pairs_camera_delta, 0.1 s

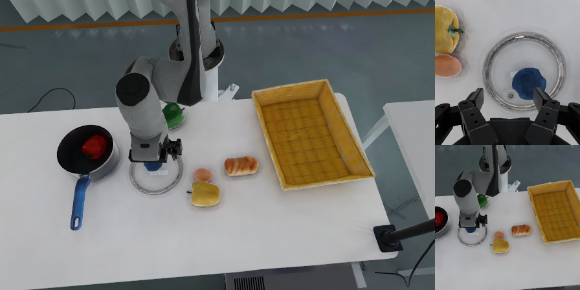R -169 34 859, 0 45 89, -100 -2 1, 68. Camera 882, 0 -46 -89

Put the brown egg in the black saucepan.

position x=+32 y=+9 z=+1 rotation rx=+0.0 ry=-1.9 rz=-3.0 grip=-1
